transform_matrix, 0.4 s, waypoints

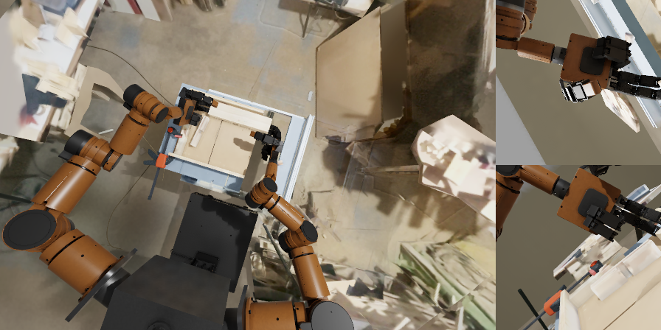R 637 -83 147, 18 98 -2, -12 4 99, 150, tips -94 -45 167, -190 -208 100, -166 -232 96, -37 -90 43, -19 -109 35. L 695 156 172, 15 -99 -6, -23 2 -97, 151, tips -94 46 167, -189 209 99, -166 234 96, -37 91 42, -18 109 35. Camera 423 -108 1154, 6 2 -100, 30 -95 0
right matrix: -0.976 -0.123 0.178 0.637 0.174 0.041 0.984 -0.083 -0.129 0.992 -0.019 0.147; gripper: 0.150; thumb: -0.094 -0.045 0.167; index: -0.190 -0.208 0.100; middle: -0.166 -0.232 0.096; ring: -0.037 -0.090 0.043; little: -0.019 -0.109 0.035
left matrix: -0.962 -0.227 0.150 0.695 -0.159 0.022 -0.987 0.156 0.221 -0.974 -0.058 0.172; gripper: 0.151; thumb: -0.094 0.046 0.167; index: -0.189 0.209 0.099; middle: -0.166 0.234 0.096; ring: -0.037 0.091 0.042; little: -0.018 0.109 0.035

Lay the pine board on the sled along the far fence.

right matrix: -0.977 -0.124 0.175 0.637 0.171 0.045 0.984 -0.083 -0.130 0.991 -0.023 0.136; thumb: -0.094 -0.046 0.167; index: -0.190 -0.207 0.099; middle: -0.165 -0.231 0.096; ring: -0.038 -0.091 0.042; little: -0.019 -0.109 0.034
left matrix: -0.962 -0.229 0.149 0.694 -0.158 0.019 -0.987 0.154 0.223 -0.973 -0.054 0.162; index: -0.188 0.207 0.098; middle: -0.165 0.232 0.095; little: -0.019 0.109 0.034
